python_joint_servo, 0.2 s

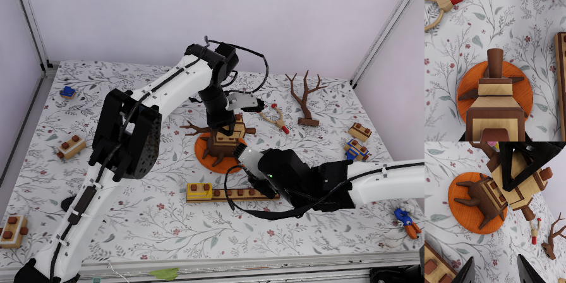R joints 67 107 64 -8 40 -11, 288 -44 103, 79 16 -59, 56 -55 62, 49. L joints -36 146 141 -69 23 51, 404 17 103, -2 -47 -88, -100 2 1, 31. Camera -122 206 699, 62 -18 -77, -10 -98 15
right.servo_j([1.175, 1.869, 1.115, -0.141, 0.702, -0.192])
right.gripper.move(0.049)
left.servo_j([-0.637, 2.546, 2.453, -1.207, 0.393, 0.888])
left.gripper.move(0.031)

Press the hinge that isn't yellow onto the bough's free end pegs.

right.gripper.move(0.050)
left.servo_j([-0.639, 2.526, 2.382, -1.146, 0.388, 0.877])
left.gripper.move(0.018)
